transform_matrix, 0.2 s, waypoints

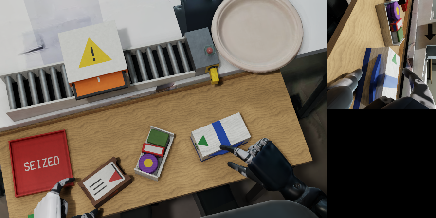R 355 -108 -1, 48 75 -46, 43 26 87, 59, tips -17 73 179, -18 148 188, -23 86 125, -40 84 125, -57 84 117. L 324 215 0, 40 -78 -48, 89 45 1, 76, tips 21 78 170, 21 171 173, 26 105 118, 46 107 114, 62 108 107. Camera 123 74 1121, 31 -5 -95, -17 -99 0
right matrix: -0.767 0.427 0.479 0.355 0.612 0.263 0.746 -0.108 0.193 0.865 -0.463 -0.001; gripper: 0.059; thumb: -0.017 0.073 0.179; index: -0.018 0.148 0.188; middle: -0.023 0.086 0.125; ring: -0.040 0.084 0.125; little: -0.057 0.084 0.117
left matrix: -0.210 0.892 0.400 0.324 0.436 0.452 -0.778 0.215 -0.875 0.011 -0.484 0.000; gripper: 0.076; thumb: 0.021 0.078 0.170; index: 0.021 0.171 0.173; middle: 0.026 0.105 0.118; ring: 0.046 0.107 0.114; little: 0.062 0.108 0.107

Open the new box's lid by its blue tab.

right matrix: -0.769 0.421 0.481 0.360 0.614 0.276 0.740 -0.113 0.179 0.864 -0.470 0.000; gripper: 0.056
left matrix: -0.205 0.892 0.403 0.327 0.437 0.451 -0.778 0.214 -0.876 0.017 -0.482 0.002; gripper: 0.082; index: 0.021 0.170 0.173
